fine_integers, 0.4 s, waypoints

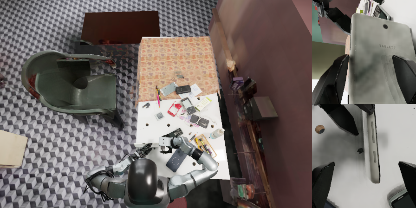R 224 -78 92, 1 64 -77, 100 -7 -4, 76. L 215 -12 84, 58 -78 -22, -33 3 -94, 53. Camera 70 -33 1122, 39 -1 -92, -1 -100 1
22361,-7757,9197,-18866,-17444,-6437,7564,21491,-1211,8422,-9816,20611,-17857,5329

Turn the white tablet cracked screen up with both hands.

22176,-6841,9302,-18824,-17250,-6455,7561,21416,-1060,7950,-10094,20893,-17495,5154
